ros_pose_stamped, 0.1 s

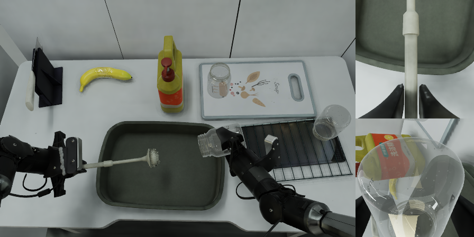R 292 -77 155, 79 43 -44, -35 -29 -89, 76. L 229 295 136, 20 -35 -92, -98 -15 -16, 15. Camera -5 0 869, 46 6 -89, 3 -100 -5
right_pose: {position: {x: 0.2919, y: -0.0770, z: 0.1547}, orientation: {x: -0.749, y: 0.402, z: -0.288, w: 0.442}}
right_gripper: {position: 0.0759}
left_pose: {position: {x: 0.2287, y: 0.2953, z: 0.1362}, orientation: {x: 0.732, y: -0.650, z: 0.195, w: 0.067}}
left_gripper: {position: 0.0147}

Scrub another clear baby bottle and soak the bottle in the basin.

right_pose: {position: {x: 0.2772, y: -0.0472, z: 0.1466}, orientation: {x: -0.728, y: 0.464, z: -0.213, w: 0.457}}
right_gripper: {position: 0.0546}
left_pose: {position: {x: 0.2317, y: 0.2836, z: 0.1354}, orientation: {x: 0.733, y: -0.648, z: 0.196, w: 0.063}}
left_gripper: {position: 0.0000}
